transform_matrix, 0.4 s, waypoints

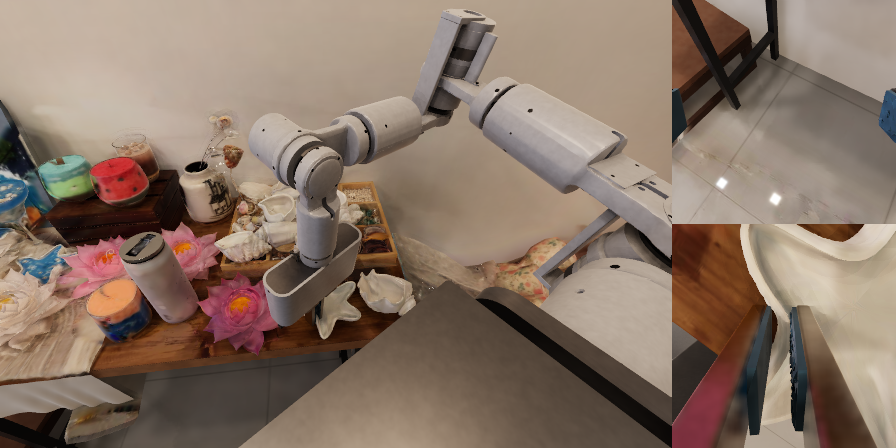R 295 -179 30, 10 2 -100, 15 -99 0, 8. L 515 406 -263, 74 0 -67, 0 -100 0, 94. Base. Head -38 42. Camera 44 -35 510, 59 -46 -67, -61 -79 0
right matrix: 0.984 0.148 0.097 0.295 0.147 -0.989 0.017 -0.179 0.099 -0.002 -0.995 0.030; gripper: 0.008
left matrix: 0.674 -0.005 0.738 0.515 -0.005 -1.000 -0.002 0.406 0.738 -0.003 -0.674 -0.263; gripper: 0.094
base: 0.000 0.000 0.000
head: -0.663 0.732

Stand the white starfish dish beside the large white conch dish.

right matrix: 0.985 0.148 0.093 0.293 0.147 -0.989 0.016 -0.179 0.094 -0.002 -0.996 0.023; gripper: 0.000
left matrix: 0.674 -0.005 0.739 0.515 -0.006 -1.000 -0.001 0.406 0.739 -0.003 -0.674 -0.263
head: -0.662 0.732
